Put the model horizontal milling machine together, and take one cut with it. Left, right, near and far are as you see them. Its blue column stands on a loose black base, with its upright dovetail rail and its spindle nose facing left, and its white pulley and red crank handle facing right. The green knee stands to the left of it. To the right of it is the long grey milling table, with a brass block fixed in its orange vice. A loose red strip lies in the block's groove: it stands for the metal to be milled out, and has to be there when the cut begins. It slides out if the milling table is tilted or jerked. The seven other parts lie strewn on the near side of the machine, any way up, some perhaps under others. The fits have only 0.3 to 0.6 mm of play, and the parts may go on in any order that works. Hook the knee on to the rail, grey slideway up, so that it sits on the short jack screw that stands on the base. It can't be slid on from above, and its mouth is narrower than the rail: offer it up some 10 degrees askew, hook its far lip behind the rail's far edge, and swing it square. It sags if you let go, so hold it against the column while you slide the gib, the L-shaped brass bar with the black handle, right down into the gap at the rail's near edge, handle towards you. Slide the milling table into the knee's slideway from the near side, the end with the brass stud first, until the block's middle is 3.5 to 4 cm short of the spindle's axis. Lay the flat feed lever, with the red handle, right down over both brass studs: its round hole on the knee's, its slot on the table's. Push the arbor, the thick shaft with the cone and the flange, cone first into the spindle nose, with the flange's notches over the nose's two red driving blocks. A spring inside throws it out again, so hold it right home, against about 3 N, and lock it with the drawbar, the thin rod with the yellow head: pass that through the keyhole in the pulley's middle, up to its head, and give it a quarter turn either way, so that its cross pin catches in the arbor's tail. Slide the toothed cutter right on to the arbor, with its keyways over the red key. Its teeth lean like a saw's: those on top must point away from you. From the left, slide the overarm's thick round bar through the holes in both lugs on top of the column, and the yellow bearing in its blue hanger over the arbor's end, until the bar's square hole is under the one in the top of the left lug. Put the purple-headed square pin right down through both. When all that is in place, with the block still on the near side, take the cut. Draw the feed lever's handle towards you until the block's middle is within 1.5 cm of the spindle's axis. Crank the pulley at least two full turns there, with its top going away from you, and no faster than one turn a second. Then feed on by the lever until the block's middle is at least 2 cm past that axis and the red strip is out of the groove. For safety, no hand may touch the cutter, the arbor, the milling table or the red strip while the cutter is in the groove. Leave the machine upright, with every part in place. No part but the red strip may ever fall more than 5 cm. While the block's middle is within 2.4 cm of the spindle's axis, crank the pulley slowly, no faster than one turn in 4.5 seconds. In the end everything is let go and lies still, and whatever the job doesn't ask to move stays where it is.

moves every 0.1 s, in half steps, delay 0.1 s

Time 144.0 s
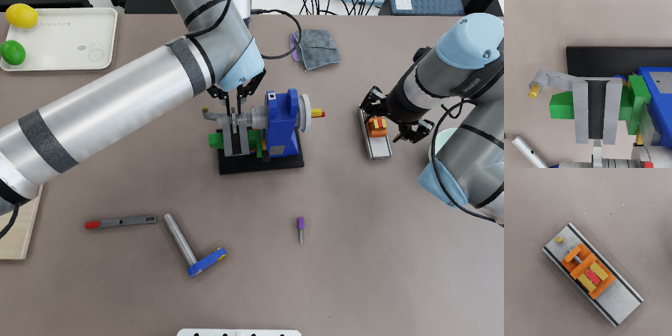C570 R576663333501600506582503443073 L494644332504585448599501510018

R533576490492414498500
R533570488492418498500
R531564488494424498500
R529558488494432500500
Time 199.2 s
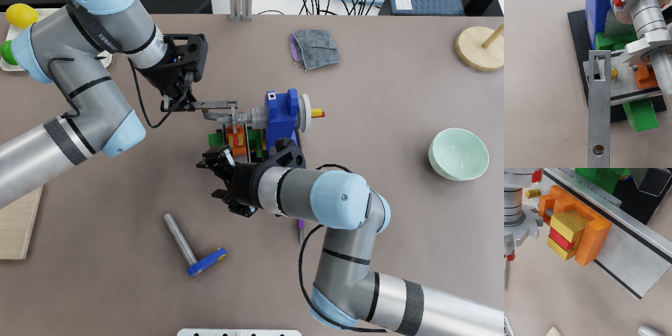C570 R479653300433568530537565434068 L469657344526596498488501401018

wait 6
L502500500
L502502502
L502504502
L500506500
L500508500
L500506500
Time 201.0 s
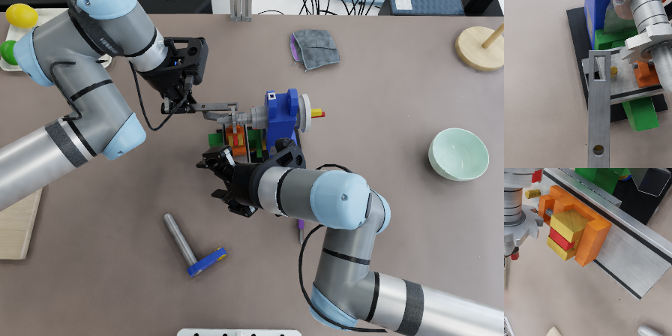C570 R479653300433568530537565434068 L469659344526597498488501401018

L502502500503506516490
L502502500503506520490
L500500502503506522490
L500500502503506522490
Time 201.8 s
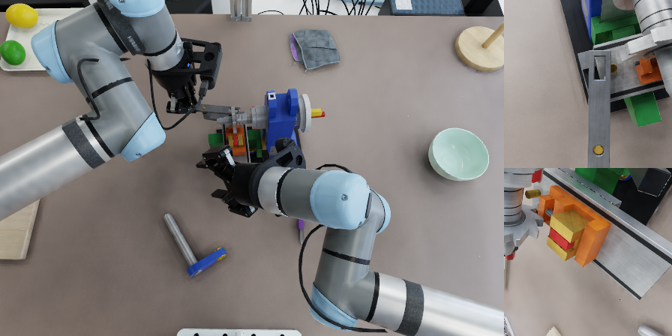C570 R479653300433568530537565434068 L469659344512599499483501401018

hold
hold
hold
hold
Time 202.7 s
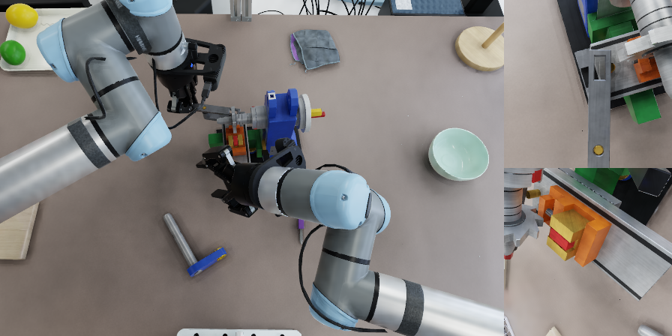C570 R479653300433568530537565434068 L469659345508600499480501402018

L500500504496514504490
L500500504494514504490
L500500504492514502490
L500498504494512504490
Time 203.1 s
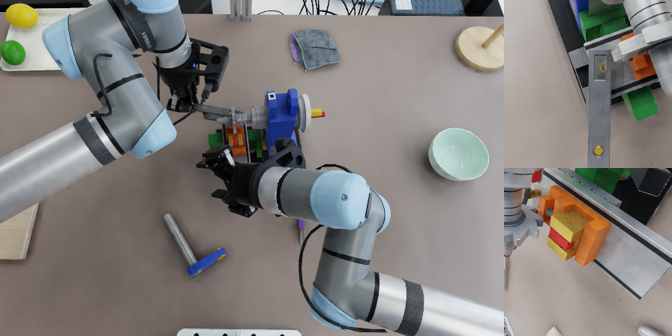C570 R479653300433568530537565434068 L470659345506600498474499403018

L500498502494512506490
L500498502498508508490
L500496502501504512490
L500496502503504512490
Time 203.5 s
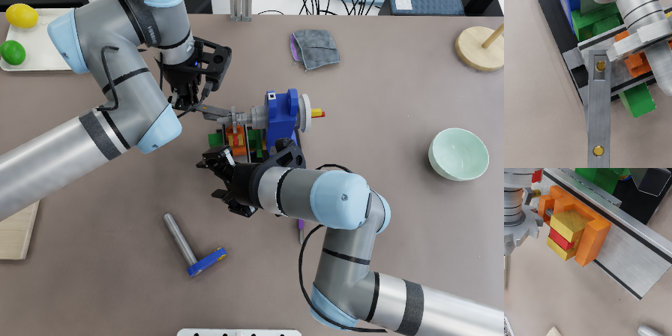C570 R479653300433568530537565434068 L470659345503600495469496405018

L500498502503506514490
L500500502507506512490
L500502502509506510490
L500504502510502505490
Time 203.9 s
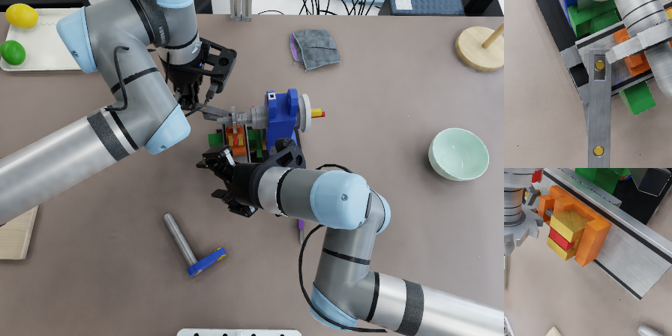C570 R479653300433568530537565434068 L470659345497600497467496406018

L500504502512500503490
L500504500510498501490
L500502500508498500490
hold
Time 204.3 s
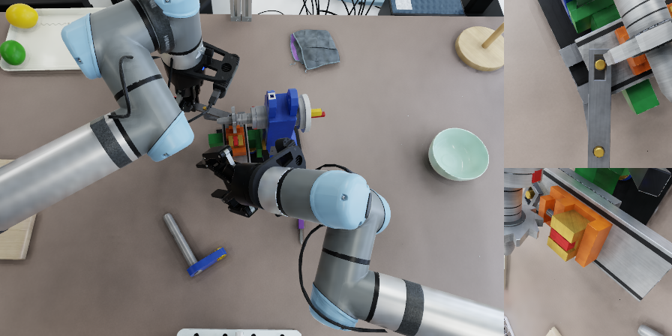C570 R479653300433568530537565434068 L470659346495600501467499406018

hold
hold
hold
hold
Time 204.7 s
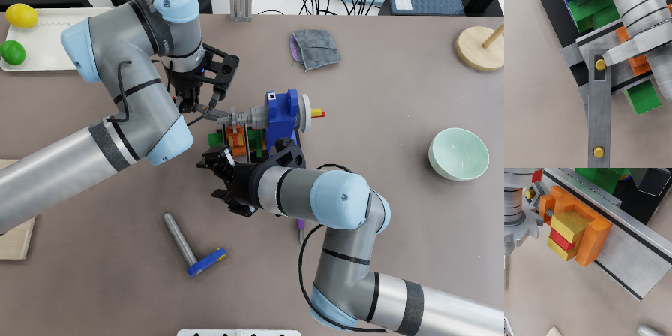C570 R479653300433568530537565434068 L470659346495600503467501406018

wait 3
L500502500
L500504500
L500506500500500502490
L500508500
L500510500502500504490
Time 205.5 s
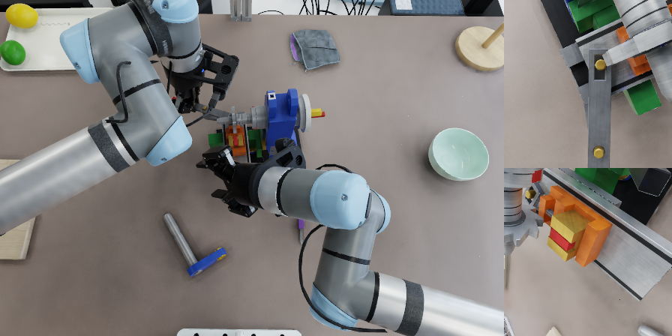C570 R479653300433568530537565434068 L470659346496600503467501405018

L500510500
L500508500
L500504500
hold
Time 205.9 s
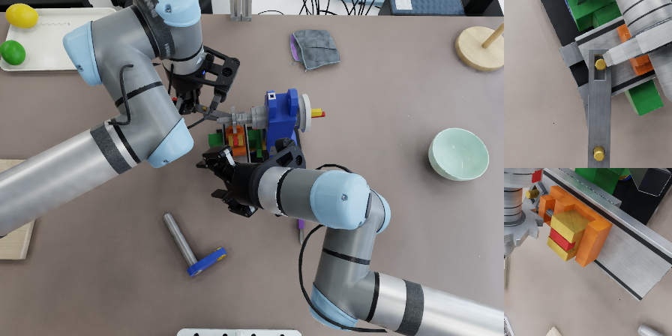C570 R479653300433568530537565434068 L470660346495600504467502406018

hold
hold
hold
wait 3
L500500500500500500518
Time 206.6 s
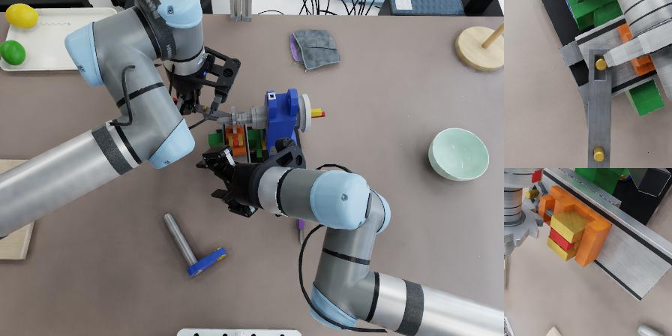C570 R479653300433568530537565434068 L470660346494600504467502405018

L500500500500500500518
L500500500500500500518
L500500500500500500518
L500500500500500500518
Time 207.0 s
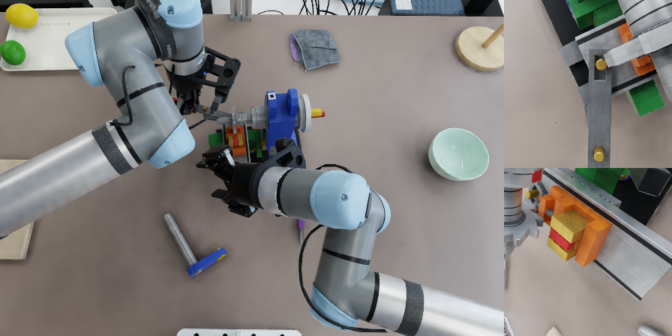C570 R479653300433568530537565434068 L469661346494600504467502405026

hold
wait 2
R502500500496502500500
R506504502492508498500
R512508501482518495500
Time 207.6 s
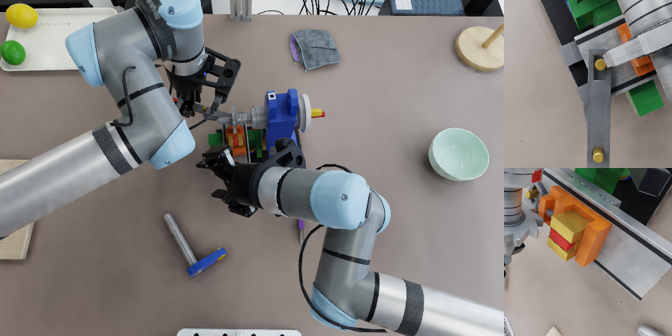C570 R479653300433569530537565433068 L469661346494600504467502405035

R520510501472532494500
R528514500463546490500
R540516500455560488500
R552518497451572487500
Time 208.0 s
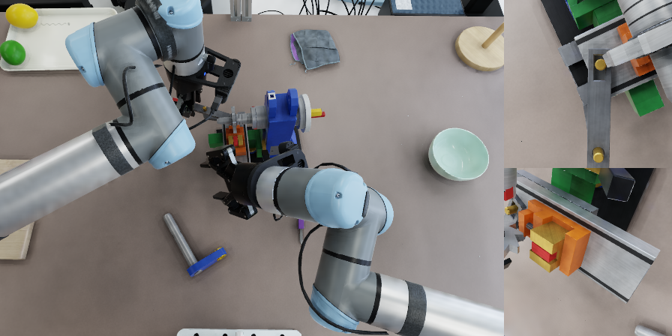C570 R481654300439573529531556423068 L469661346494600504467502405035

R562518493449580485500
R571516488449588485500
R581514485451592485500
R587510481455592485500
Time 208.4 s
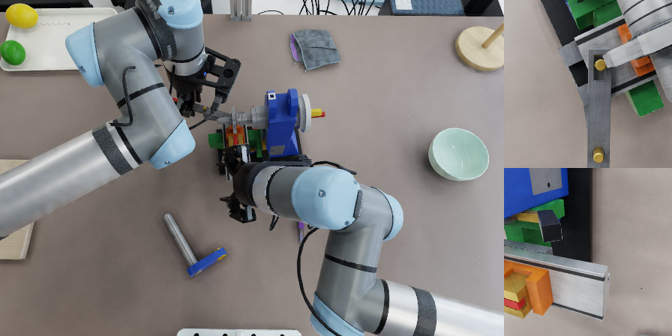C570 R488657300453583530506537407068 L470661346494600504467502405035

R589506481461590484500
R587502479467584486500
R581498479475576485500
R569496482481564489500
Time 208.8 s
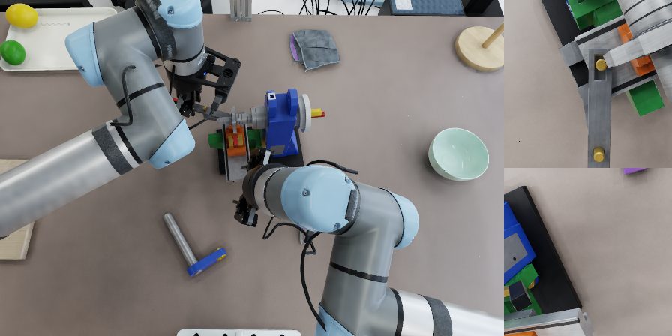C570 R498658298470591529472521406068 L470660346494600504467502405035

R553496487487546491500
R535498490492530494500
R522498495496518496500
R512500497498508498500
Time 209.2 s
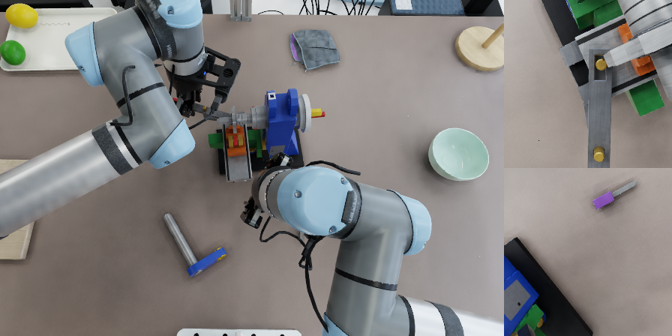C570 R505657296480594529453517413068 L470660346494600504467502405035

R506500498
hold
R504504498498504500500
R514518497490514501500
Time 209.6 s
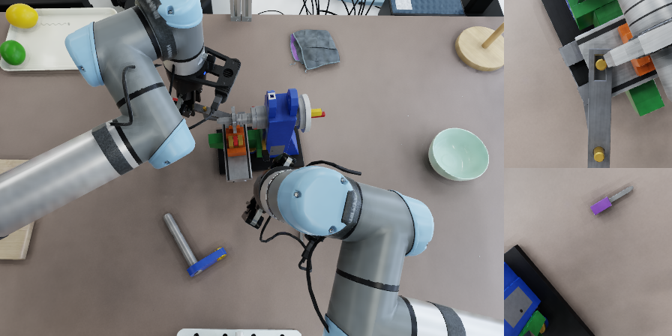C570 R506657296482594529451516415068 L470660346494600504467502405035

R528538496480528499500
R546560493468546498500
R566580492456566494500
R582590489448582493500
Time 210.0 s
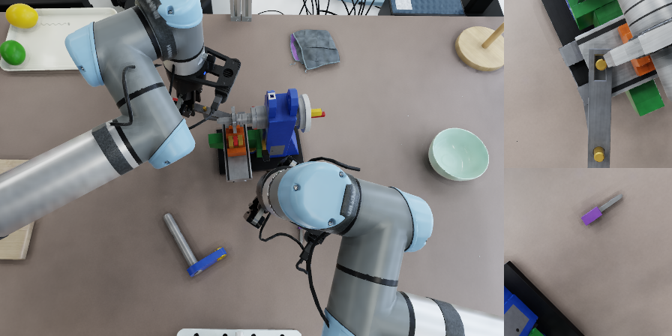C570 R509661295484596523442510419068 L470660346494600504467502405035

R591592485441596489500
R595588483439606485500
R595578481441612483500
R589566481445610479500
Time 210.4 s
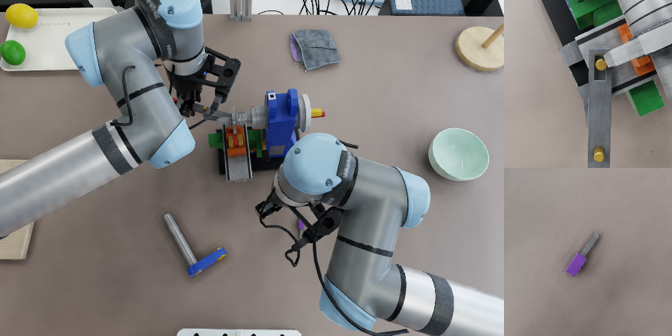C570 R519672293494600504416497445068 L470660346494600504467502405035

R579552482451602479500
R565538484459588480500
R547526489469566486500
R530514494479544489500
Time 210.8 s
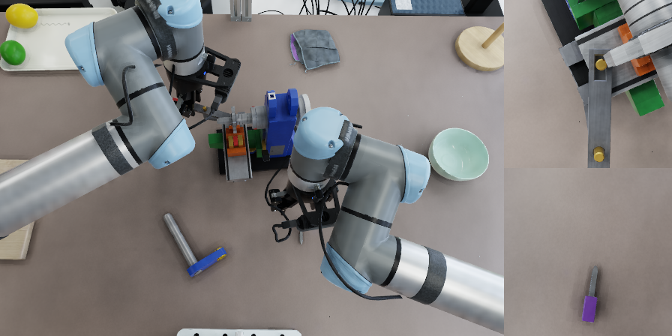C570 R529680290499599484401497486068 L470660346494600504467502405035

R516508499488526495500
R508502502494512496500
R502500504498506498500
hold
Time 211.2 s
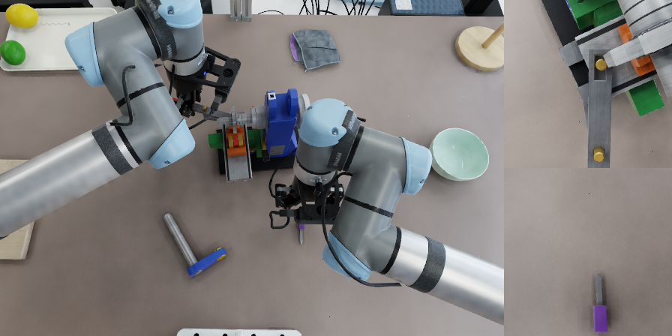C570 R532681289500597477400500500068 L470660346494600504467502405035

hold
hold
hold
hold
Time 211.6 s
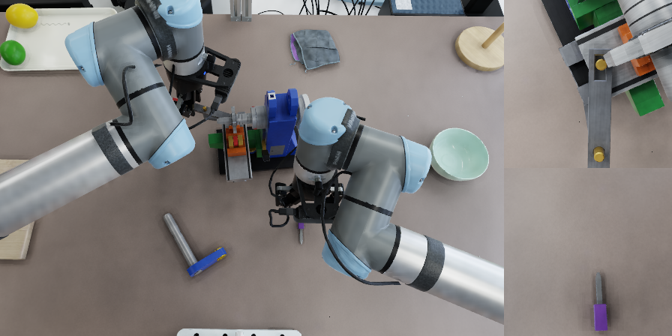C570 R532681290500597477400501501068 L470660346494600504467502405035

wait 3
R499516488
R500546470
R500560460
R502556460
R502542470
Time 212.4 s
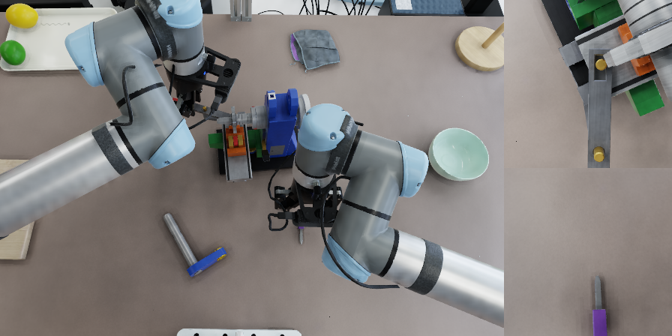C570 R532684288500597478400500501068 L470660346494600504467502405035

R503526482
R503514488
R504508492
R502506494
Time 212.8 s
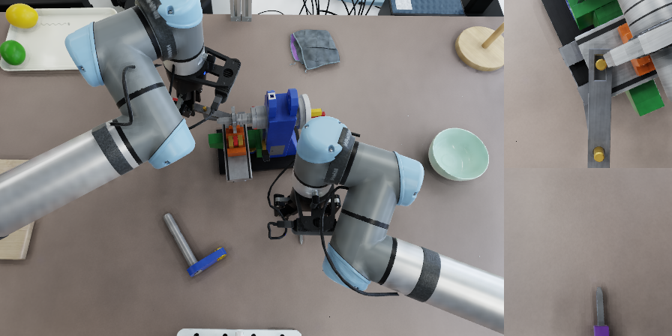C570 R532688285500597478400500501068 L470660346494600504467502405035

R502504496
hold
hold
hold
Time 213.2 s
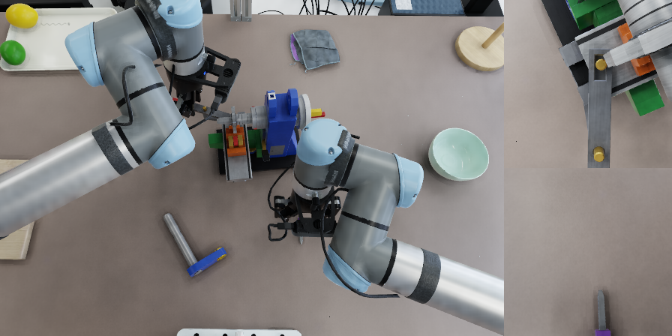C570 R532688285500597478400500501068 L470660346494600504467502405035

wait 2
R500498502500500500460
R500498502500500500460
R500498502500500500460
hold
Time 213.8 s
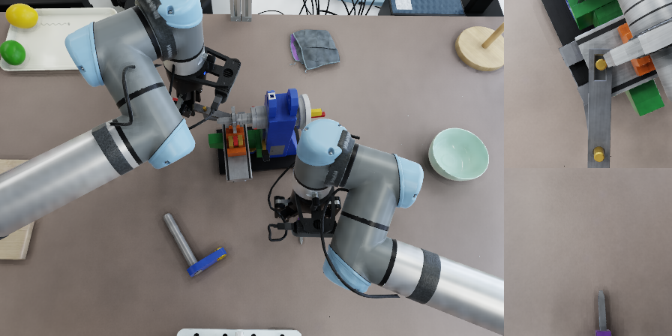C570 R532689285500597477400501501061 L470660346494600504467502405035

R500498502500500502460
R498498502500500502460
R498498500500500502473
R500500500500500500473
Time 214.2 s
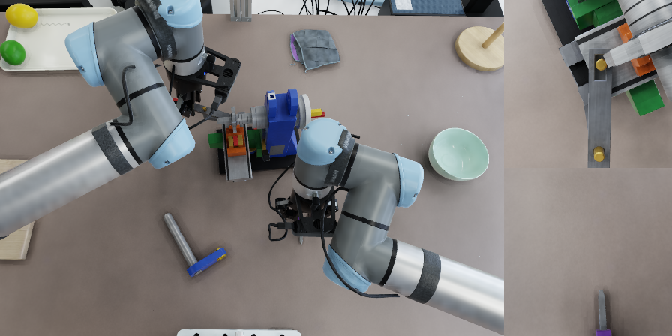C570 R532688285500597477400500501022 L470660346494600504467502405035

R500500500500500500484
R500500500500500500488
R500500500500500500488
R500482500500500500488
R500448500
R500432500
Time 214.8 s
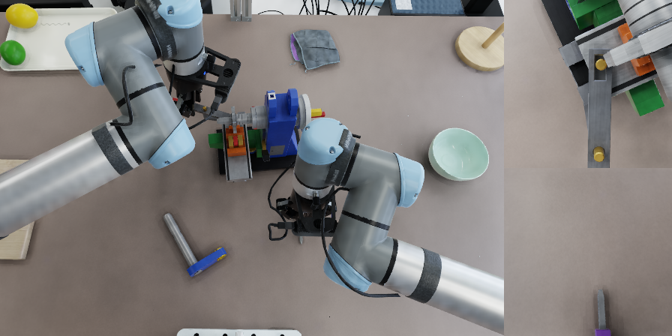C570 R532688285500597477400500501013 L470660346494600504467502405035

R500440500
R502456500
R502474500
R502488500
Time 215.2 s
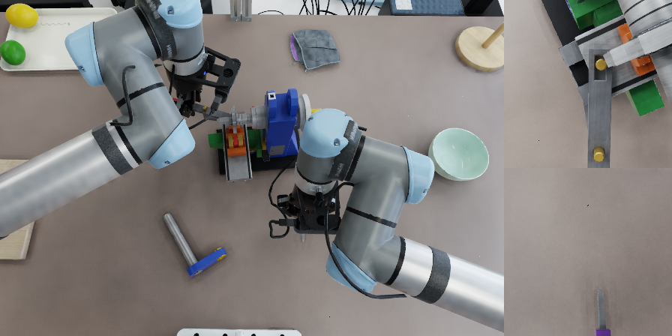C570 R532681285500597477400500501013 L470660346494600504467502405035

R500494500
hold
hold
hold
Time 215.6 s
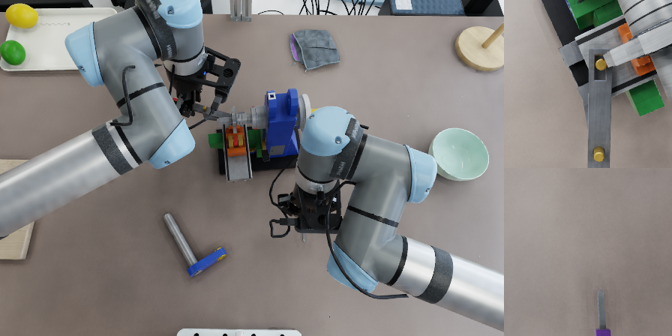C570 R532680285500597477400500501013 L470660346494600504467502405035

hold
R496498504502498502490
R489490521509490510490
R478478543521480519490
R466458572536468530490
R455436599550456541490
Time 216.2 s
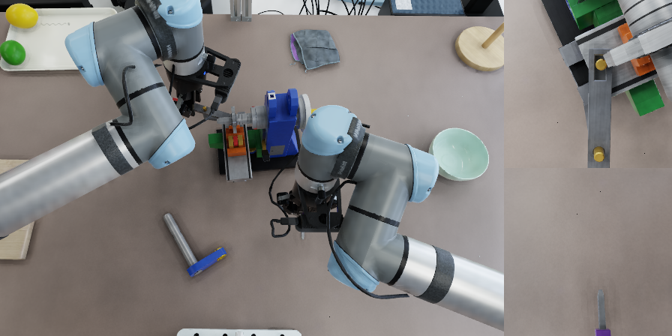C570 R531678287497598481400497497013 L470660346494600504467502405035

R443406619563448549490
R435374632575442554490
R432340638585438557490
R433310634593440557490
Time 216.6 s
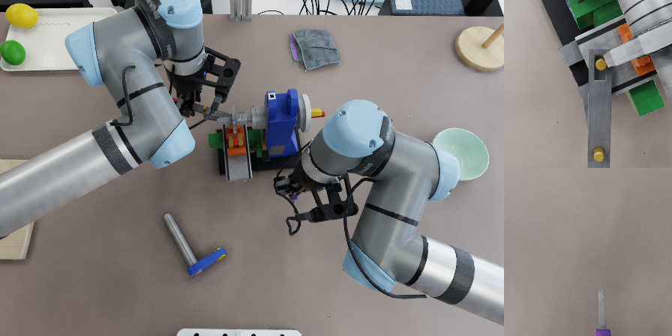C570 R524669300480598502405481474013 L470660346494600504467502405035

R441284624597444557490
R452268609597452553490
R465266590593460549490
R480280569585468543490
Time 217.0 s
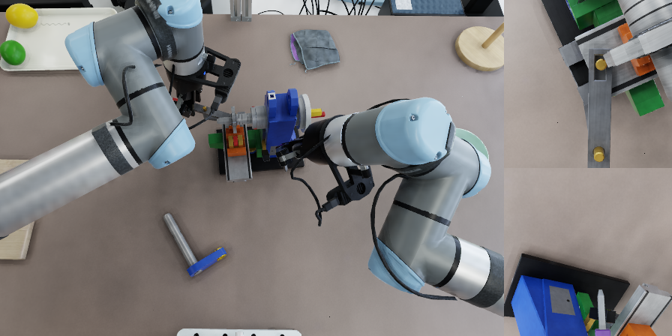C570 R516645316454584530421477444013 L470660346494600504467502405035

R491308551570476536490
R498354534553484525490
R501404520535490516490
R503444510521494509490
